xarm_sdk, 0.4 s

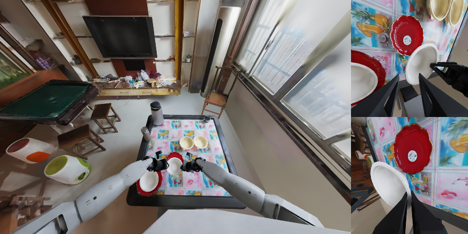R 370 9 139, 10 53 -84, -14 -83 -54, 8. L 371 136 173, 13 -46 -88, 12 -87 47, 44. Base. Camera 156 60 1010, 66 0 -75, 0 -100 0
right.set_servo_cartesian([370.3, 8.8, 138.8, -147.3, -0.5, -10.1])
right.set_gripper_position(76)
left.set_servo_cartesian([370.7, 135.7, 173.1, 151.6, -3.2, 9.5])
left.set_gripper_position(416)
base.move(0.0, 0.0, 0.0)

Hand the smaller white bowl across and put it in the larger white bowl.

right.set_servo_cartesian([370.4, 8.7, 138.8, -147.3, -0.6, -10.1])
right.set_gripper_position(0)
left.set_servo_cartesian([370.5, 122.9, 145.2, 151.7, -2.9, 9.6])
left.set_gripper_position(0)
